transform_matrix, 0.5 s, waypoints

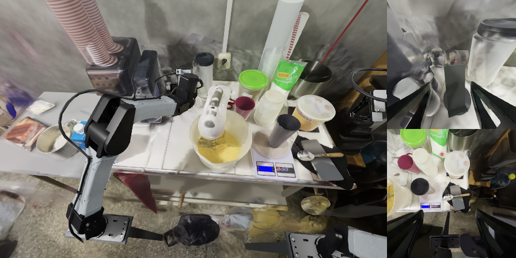R 277 -405 312, 48 0 -88, 0 -100 0, 98. L 592 136 130, 92 23 -32, 22 -97 -6, 73. Camera -19 9 626, 58 9 -81, 9 -100 -4
right matrix: 0.877 -0.004 0.480 0.277 -0.005 -1.000 0.002 -0.405 0.480 -0.004 -0.877 0.312; gripper: 0.098
left matrix: 0.328 0.217 0.919 0.592 0.015 -0.974 0.225 0.136 0.945 -0.060 -0.323 0.130; gripper: 0.073

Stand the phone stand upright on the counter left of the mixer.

right matrix: 0.877 -0.004 0.481 0.278 -0.005 -1.000 0.002 -0.405 0.481 -0.004 -0.877 0.312
left matrix: 0.322 0.273 0.907 0.644 0.044 -0.961 0.274 0.138 0.946 -0.049 -0.321 0.118; gripper: 0.072
